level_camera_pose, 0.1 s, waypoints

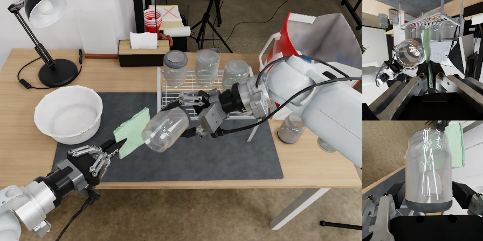R -5 552 387, -85 52 -4, -48 -75 45, 75. L -110 533 324, 65 16 74, -76 6 65, 6. Camera 857, 3 81 58, 100 -4 0
R499638347415552496452425545075 L473633331565516574424506565006

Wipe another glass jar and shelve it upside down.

R497634347405533503472415545034 L474633330567516573432553550000
